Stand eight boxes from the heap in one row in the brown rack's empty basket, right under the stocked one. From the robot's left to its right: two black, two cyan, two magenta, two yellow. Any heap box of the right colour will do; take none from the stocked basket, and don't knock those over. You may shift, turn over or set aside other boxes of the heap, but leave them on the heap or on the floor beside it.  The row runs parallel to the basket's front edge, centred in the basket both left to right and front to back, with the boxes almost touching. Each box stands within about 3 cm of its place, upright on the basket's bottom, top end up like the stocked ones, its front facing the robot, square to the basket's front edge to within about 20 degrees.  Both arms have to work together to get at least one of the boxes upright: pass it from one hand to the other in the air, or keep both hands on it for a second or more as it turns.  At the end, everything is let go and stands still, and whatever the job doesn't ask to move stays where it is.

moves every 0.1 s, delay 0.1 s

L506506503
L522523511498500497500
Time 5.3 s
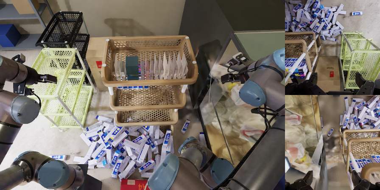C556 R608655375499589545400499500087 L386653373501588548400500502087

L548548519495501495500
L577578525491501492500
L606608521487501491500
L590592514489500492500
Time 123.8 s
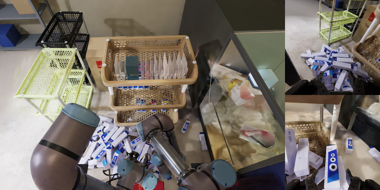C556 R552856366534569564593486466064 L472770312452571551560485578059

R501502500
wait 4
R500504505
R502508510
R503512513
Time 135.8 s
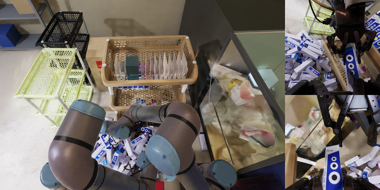C556 R505757355574563524466566433041 L510756336468564570541443571059

L522486521507498494500
L512493512504499497500
L506497506
L503499503
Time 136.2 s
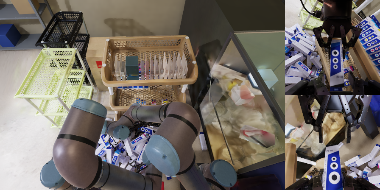C556 R505757355574563524466566433041 L517752343471561574535435567059

hold
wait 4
L499504504
L498508508500499501500
L498512513500498501500
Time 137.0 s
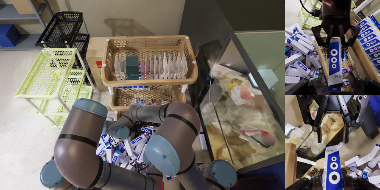C556 R505757355574563524466566433041 L518752344471560574535434567059

L497514516499498502500
L498515517499498502500
L496515517
L495515517
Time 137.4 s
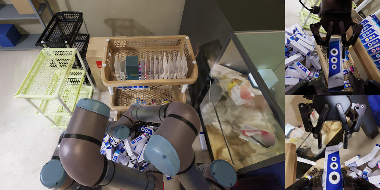C556 R505757355574563524466566433041 L517755347469560574535435568059

L494515517
L494513515
L494511513
L494510512
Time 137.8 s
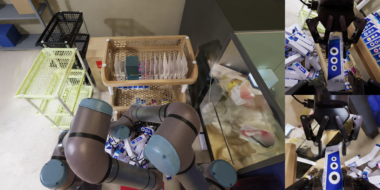C556 R505757355574563524466566433041 L516758351468560573535435568059

L495507509500500500460
L496506507500500500460
L497504504500500500460
L498502502
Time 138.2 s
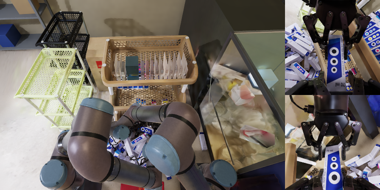C556 R505757355574563524466566433041 L515760354468560573534435568053

L499501501500500500460
L499500501500500500460
L499500501500500500460
L499500501500500501460
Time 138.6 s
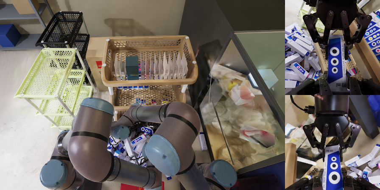C556 R505757355574563524466566433041 L515760354468560573534435568041

R500500499500500500522
R500500499500500500522
R500499499499500500522
R500499499499500500522
